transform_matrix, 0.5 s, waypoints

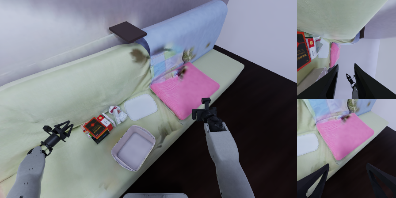R 605 -275 330, 80 -6 -60, 1 -99 13, 89. L 516 533 306, 87 -50 -3, 4 3 100, 37. Base. Camera 160 60 1046, 59 0 -80, 0 -100 1
right matrix: 0.599 0.014 0.800 0.605 0.108 -0.992 -0.064 -0.275 0.793 0.125 -0.596 0.330; gripper: 0.089
left matrix: 0.499 0.045 0.865 0.516 0.865 0.026 -0.500 0.533 -0.045 0.999 -0.026 0.306; gripper: 0.037
base: 0.000 0.000 0.000

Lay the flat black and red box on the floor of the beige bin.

right matrix: 0.601 0.014 0.799 0.605 0.108 -0.992 -0.064 -0.275 0.792 0.125 -0.598 0.225
left matrix: 0.499 0.048 0.865 0.515 0.865 0.026 -0.501 0.532 -0.046 0.999 -0.028 0.198; gripper: 0.038
